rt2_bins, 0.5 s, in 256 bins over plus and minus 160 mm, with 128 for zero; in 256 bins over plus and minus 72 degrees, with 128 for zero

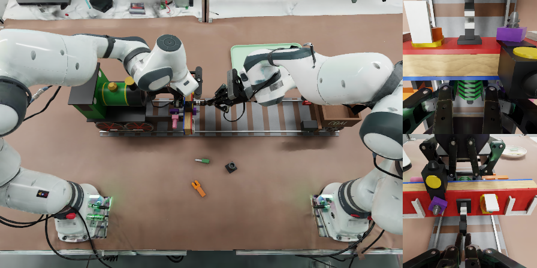R 389 -10 140, 2 81 -58, 100 -1 1, 4. L 387 119 148, 0 0 -100, -100 1 0, 31. Camera -92 21 1039, 35 1 -94, 0 -100 -1

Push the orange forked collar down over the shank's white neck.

0 128 128 128 128 128 128 243 128 128 128 127 128 128 117
